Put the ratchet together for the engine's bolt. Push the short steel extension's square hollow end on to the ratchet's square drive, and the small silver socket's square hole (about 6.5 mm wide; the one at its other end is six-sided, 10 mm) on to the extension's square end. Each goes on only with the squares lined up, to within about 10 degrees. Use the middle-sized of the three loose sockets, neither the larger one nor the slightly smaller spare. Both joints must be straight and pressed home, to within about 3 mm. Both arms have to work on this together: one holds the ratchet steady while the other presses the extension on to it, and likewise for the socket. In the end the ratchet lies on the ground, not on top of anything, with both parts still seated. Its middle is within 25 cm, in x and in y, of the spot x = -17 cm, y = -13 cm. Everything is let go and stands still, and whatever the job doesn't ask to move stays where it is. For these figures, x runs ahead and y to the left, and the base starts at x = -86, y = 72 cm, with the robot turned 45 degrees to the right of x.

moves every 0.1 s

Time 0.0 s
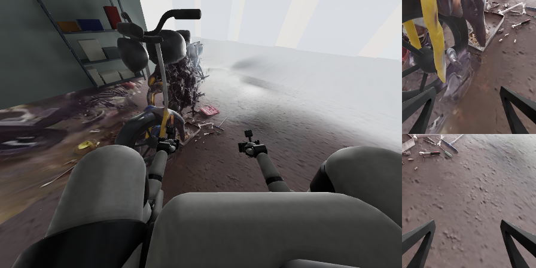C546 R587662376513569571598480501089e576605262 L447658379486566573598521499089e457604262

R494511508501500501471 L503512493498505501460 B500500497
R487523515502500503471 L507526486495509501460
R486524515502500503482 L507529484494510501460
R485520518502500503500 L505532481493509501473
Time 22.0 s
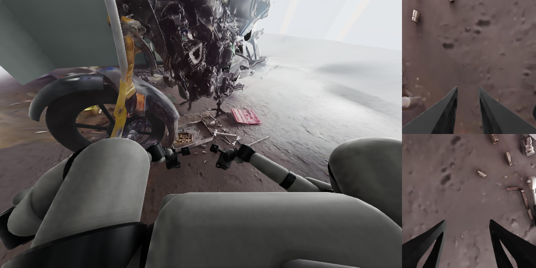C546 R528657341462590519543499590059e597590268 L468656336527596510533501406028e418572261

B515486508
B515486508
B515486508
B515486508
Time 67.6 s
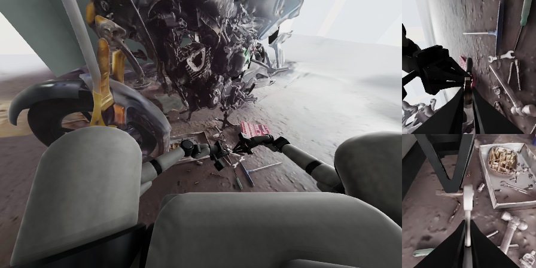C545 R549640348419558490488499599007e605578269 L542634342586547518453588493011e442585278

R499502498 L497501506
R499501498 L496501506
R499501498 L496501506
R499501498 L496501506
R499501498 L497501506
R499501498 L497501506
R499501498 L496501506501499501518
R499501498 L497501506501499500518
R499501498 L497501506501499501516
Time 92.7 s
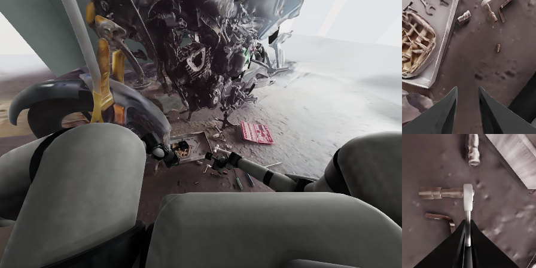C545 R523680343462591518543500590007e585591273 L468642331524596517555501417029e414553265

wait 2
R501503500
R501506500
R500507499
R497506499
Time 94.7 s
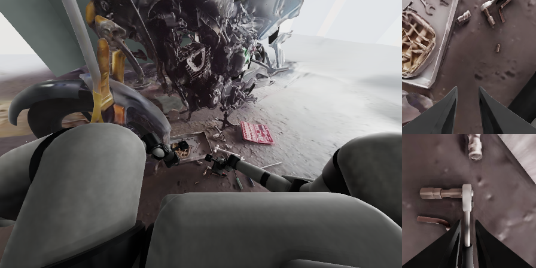C545 R523686343463591518543499590020e582593274 L468642331524596517555501417029e414553265

hold
hold
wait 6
R501484499
R502467499
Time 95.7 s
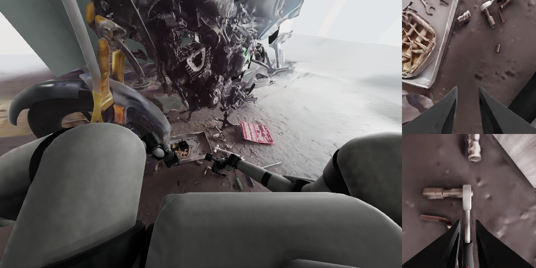C545 R523681343462591519543499590021e584592273 L468642331524596517555501417029e414553265

R506458499
R510459497
R514461494
R515462493
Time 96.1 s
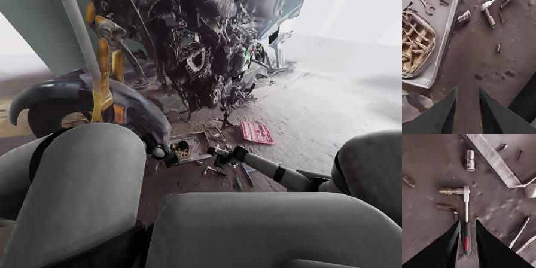C545 R526664342462590519543499590021e593586272 L468642331524596517555501417029e414553265

R510478496
R506494499
R503502499
R501503498
R501503498
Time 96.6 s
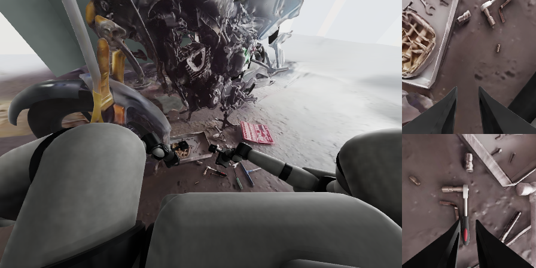C545 R527660342462590520543498590021e596583272 L468642331524596517555501417029e414553265

R502502498
R500501498
R500501499
hold
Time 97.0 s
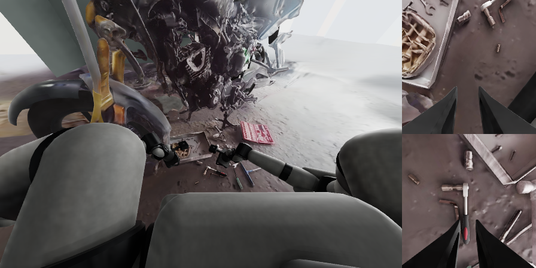C545 R528660341463591520543498590021e596583272 L468642331524596517555501417029e414553265

hold
hold
hold
hold
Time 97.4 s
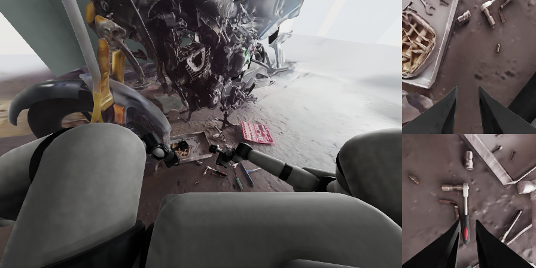C545 R528660341463591519543498590021e596583272 L468642331524596517555501417029e414553265

hold
hold
hold
hold
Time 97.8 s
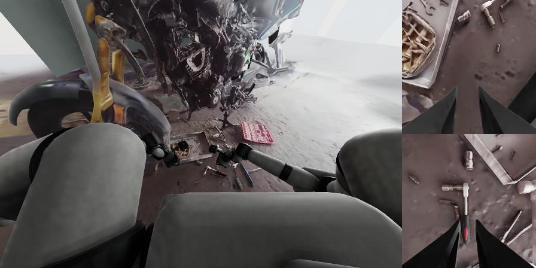C545 R528660341463591519543498590021e596583272 L468642331524596517555501417029e414553265

hold
hold
hold
hold
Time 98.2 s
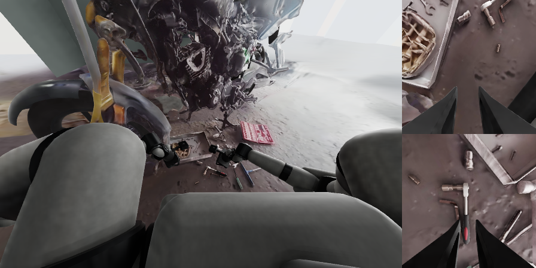C545 R528660341463591519543498590021e596583272 L468642331524596517555501417029e414553265

done
